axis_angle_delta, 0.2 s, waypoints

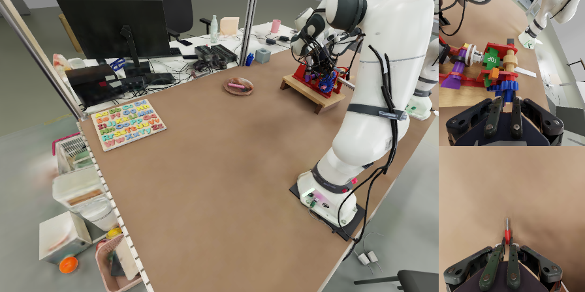R 578 -310 14, 9 -7 -99, -77 63 -11, 12. L 337 15 212, -54 -46 -71, -82 9 57, 20. Camera 4 1086 669, 47 -45 -76, -62 -78 7

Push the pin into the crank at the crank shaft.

right position: -0.1 -0.1 2.0; rotation: 0.98 -0.02 -0.21 0.6; gripper: 0.0
left position: 0.0 -0.3 0.0; rotation: -0.05 0.93 0.37 1.3; gripper: 0.0
